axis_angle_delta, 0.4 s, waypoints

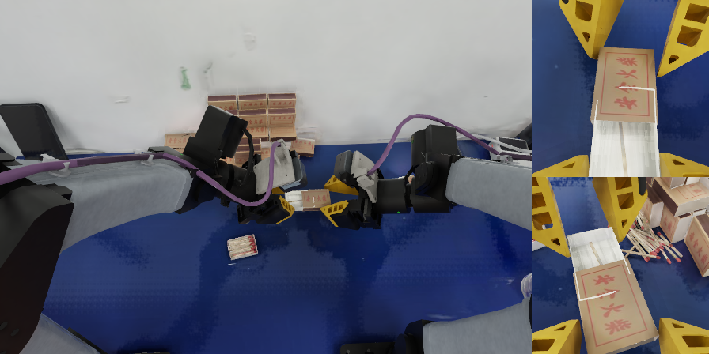R 267 -135 63, 22 82 -53, 96 -28 -3, 39. L 267 -60 63, 1 -79 -62, -100 -6 7, 31. Camera 30 -2 604, 46 -4 -89, -4 -100 2

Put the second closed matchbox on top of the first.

right position: -0.2 0.2 0.0; rotation: 0.36 -0.77 0.53 0.4; gripper: 3.3
left position: 0.1 -0.7 0.0; rotation: 0.69 -0.50 0.53 1.1; gripper: 4.4
